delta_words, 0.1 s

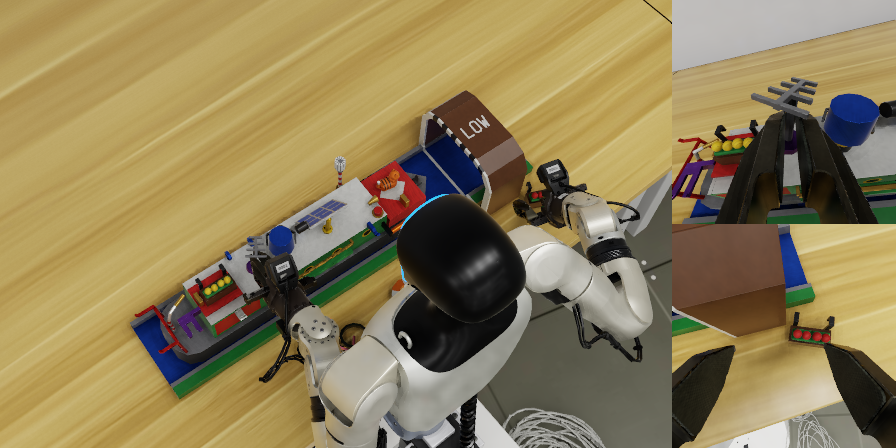R 333 1475 830, -27 75 60, 92 3 38, 73. L -118 1381 673, -52 23 82, 85 14 51, 7. Camera 1554, 0 88 47, 100 0 0

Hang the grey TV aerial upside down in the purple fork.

R right 26 down 23 away 15 tipnear 3 cw 7 tipright 2 close 1 L right 6 up 14 near 7 tipnear 3 cw 3 tipleft 7 close 7
